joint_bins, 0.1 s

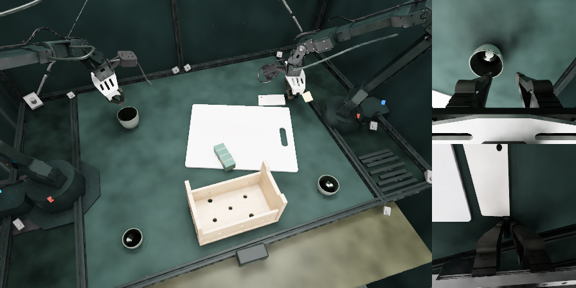R joints -53 -17 56 -2 53 -33, 155 -343 13, 0 0 -100, 95 -30 0, 12. L joints 55 -10 36 -11 54 47, 234 250 96, 6 -23 -97, 97 23 1, 40. Camera -461 150 705, 56 -19 -81, -31 -95 1

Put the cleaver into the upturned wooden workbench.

128 128 128 128 128 128 19 128 128 128 128 128 128 181
